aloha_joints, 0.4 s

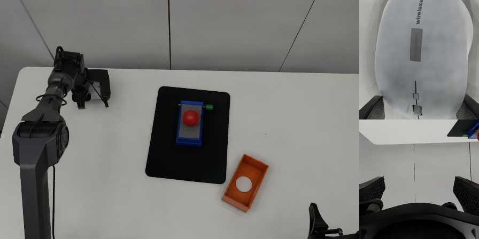R joints -2 0 -29 1 62 1, 113 -307 281, 88 -1 -47, 3 100 3, 100. L joints -1 148 -121 8 58 77, 542 331 22, 20 12 -97, -97 -15 -22, 57. Camera -11 13 952, 44 0 -90, 1 -100 0
[-0.018, 2.578, -2.120, 0.143, 1.005, 1.343, 0.57, -0.037, 0.006, -0.500, 0.011, 1.075, 0.025, 1.00]

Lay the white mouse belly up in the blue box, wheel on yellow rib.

[-0.124, 2.194, -1.672, 0.139, 0.767, 1.290, 0.45, -0.028, 0.089, -0.541, 0.102, 1.087, 0.036, 0.88]
